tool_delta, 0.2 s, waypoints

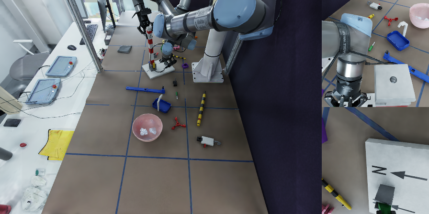R 29 935 1188, -2 80 59, -84 31 -45, 16. L -100 686 1153, 30 79 -53, -88 1 -47, 34. Camera 1016, -1 82 58, 100 2 0

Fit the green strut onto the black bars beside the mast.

R499504501510500494484 L500493501499500500501
